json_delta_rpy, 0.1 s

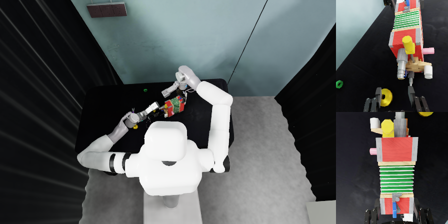R 536 -89 159, 0 0 -100, 88 48 0, 60. L 459 98 120, 62 -49 -61, -76 -57 -31, 53. Camera -193 4 1278, 48 0 -88, 0 -100 0

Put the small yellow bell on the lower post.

{"right": {"grip": 0.27}, "left": {"position": {"x": -3.4, "y": 6.1, "z": 3.0}, "rotation": {"roll": 4.1, "pitch": -0.8, "yaw": 0.0}}}
